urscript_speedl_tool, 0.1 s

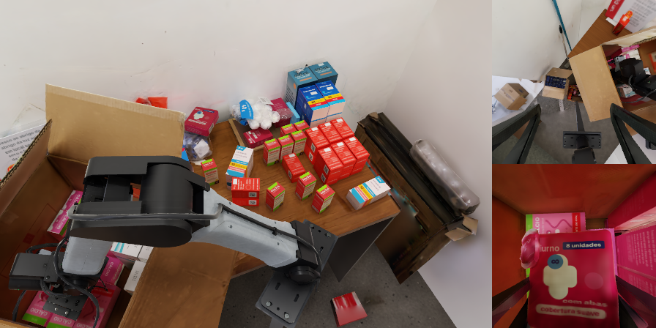R -384 726 189, -45 88 13, 27 0 96, 84. L -398 340 -88, -38 89 23, 51 0 86, 98. Camera 831, -1 81 58, 100 1 0

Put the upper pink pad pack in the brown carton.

speedl(in_tool([-0.038, -0.002, 0.068, -0.02, -0.03, -0.01]), a=5) # right
rq_move(50) # right
speedl(in_tool([0.000, 0.000, 0.000, 0.00, 0.00, 0.00]), a=5) # left
rq_move(0) # left
